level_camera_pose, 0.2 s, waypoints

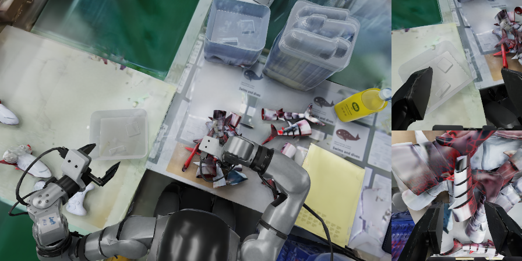R 110 774 65, 0 100 -1, 43 1 90, 47. L -230 627 57, 47 58 67, 83 -4 -55, 80. Camera 858, 2 98 20, 100 -2 0
R527693266500600499543501590047 L442657264547558567583496445080

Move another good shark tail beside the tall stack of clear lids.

R528703266500600500542500591047
